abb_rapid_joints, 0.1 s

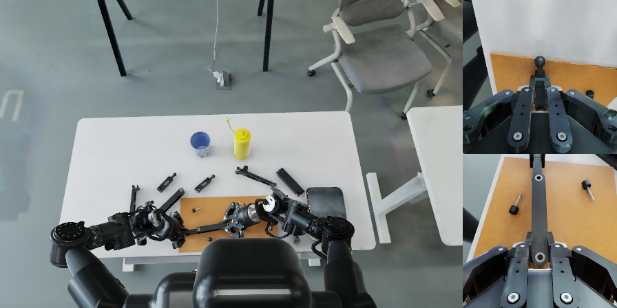R joints 48 -1 6 47 29 -3 -40, 292 36 28, -10 66 -74, 99 15 0, 20. L joints -52 37 6 -90 -41 29 19, 266 180 26, 4 -31 -95, 99 17 -1, 14. Camera 34 -2 1272, 41 1 -91, 0 -100 -1
T_ROB_R: MoveAbsJ [48.5,-0.5,6.4,47.2,29.2,-2.6,-40.1], vmax, fine, tool0;
T_ROB_R: g_MoveTo 20.4;
T_ROB_L: MoveAbsJ [-52.3,36.8,6.5,-90.0,-41.3,29.0,19.1], vmax, fine, tool0;
T_ROB_L: g_MoveTo 14.1;

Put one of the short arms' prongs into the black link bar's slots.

T_ROB_R: MoveAbsJ [48.5,-0.5,6.2,47.2,29.0,-3.0,-40.0], vmax, fine, tool0;
T_ROB_R: g_MoveTo 7.9;
T_ROB_L: MoveAbsJ [-52.3,36.7,6.3,-90.0,-41.2,29.0,18.9], vmax, fine, tool0;
T_ROB_L: g_MoveTo 0.0;
